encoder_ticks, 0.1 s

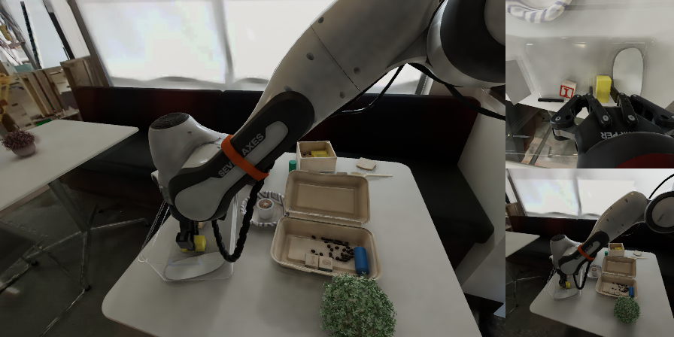R joints 3 65 18 -71 -25 139 -12, 741 207 31, 11 2 -99, -63 78 -5, 45. Camera 335 399 518, 56 -62 -56, -77 -63 -7
2077,2785,2256,1243,1768,3626,1914,45

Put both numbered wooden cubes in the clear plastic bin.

2071,2751,2263,1220,1776,3611,1912,45
